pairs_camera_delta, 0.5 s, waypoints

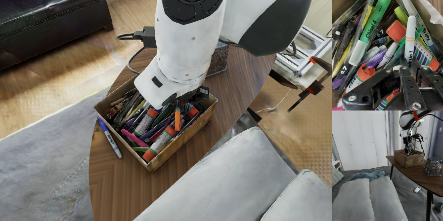R 31 -17 565, 1 33 94, 100 5 -2, 11. Camera 581, -1 -45 -89

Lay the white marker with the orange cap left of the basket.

position x=+3 y=-32 z=-65 rotation rx=+0.6 ry=+0.1 rz=-0.6 grip=-11
